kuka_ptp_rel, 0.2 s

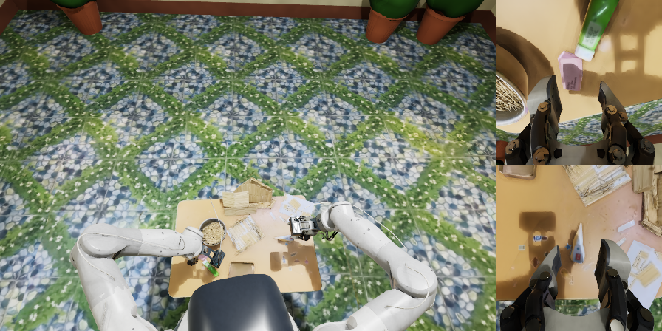R joints 11 -31 -43 -88 -48 -52 -10, 401 -212 123, -3 68 -73, 100 8 4, 44. L joints 1 -54 43 -107 43 -27 -40, 310 191 29, 0 0 -100, -93 38 1, 49. Camera 72 -11 1275, 49 -1 -87, 1 -100 2

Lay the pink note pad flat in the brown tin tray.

R: GRIP(43.6)
L: PTP_REL {A1 0.64, A2 -0.80, A3 -0.18, A4 0.75, A5 -0.05, A6 0.25, A7 0.06}
L: GRIP(50.2)
